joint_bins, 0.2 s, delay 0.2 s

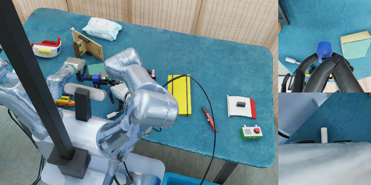R joints 112 -121 -47 -106 -14 100 -342, 260 -11 65, -34 35 -87, 72 69 0, 34, tips -8 96 117, -25 122 142, -25 80 84, -39 82 69, -57 80 62. L joints -24 -111 -36 -108 27 83 92, 367 181 67, 9 -49 -87, 98 17 0, 23, tips 25 94 113, 55 113 139, 46 80 85, 53 84 62, 67 80 48. Camera -353 -277 1058, 57 15 -80, 27 -96 1

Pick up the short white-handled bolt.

123 126 129 134 125 127 127 99 128 128 128 128 128 128 128 128 128 128 128 128 128 128 128 128 128 128 128 128 128 128 0 128 128 128 128 128 128 128 128 128 128 128 128 128 128 128
